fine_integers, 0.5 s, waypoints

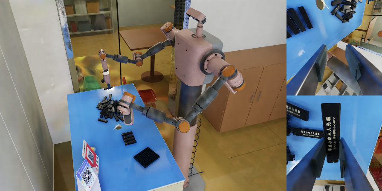R 527 -455 65, -8 6 -99, -16 -99 -5, 18. L 508 142 218, -34 -64 -69, -14 -69 71, 29. Camera 825 1243 1141, -28 -78 -56, -94 34 0
52687,-45542,6502,-30713,2411,1337,1791,50805,14227,21763,23330,-3395,-3420,2867

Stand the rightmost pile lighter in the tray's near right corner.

52755,-45362,6517,-26752,16145,1621,0,50805,14236,21755,23336,-3397,-3421,2972
